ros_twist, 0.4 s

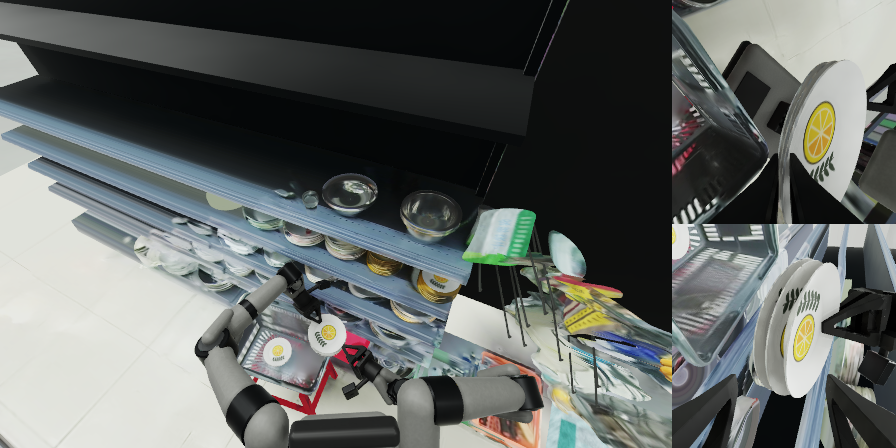R 294 -25 -32, 67 68 -28, 18 22 96, 56. L 406 70 -15, -37 -46 -80, -65 -49 58, 6. Camera -98 -1 996, 69 -1 -72, -4 -100 -3

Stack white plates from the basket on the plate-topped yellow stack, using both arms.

right_twist: {linear: {x: 0.048, y: 0.060, z: -0.030}, angular: {x: 0.02, y: 0.00, z: 0.01}}
right_gripper: {position: 0.007}
left_twist: {linear: {x: 0.000, y: 0.000, z: 0.000}, angular: {x: 0.01, y: 0.00, z: 0.00}}
left_gripper: {position: 0.000}
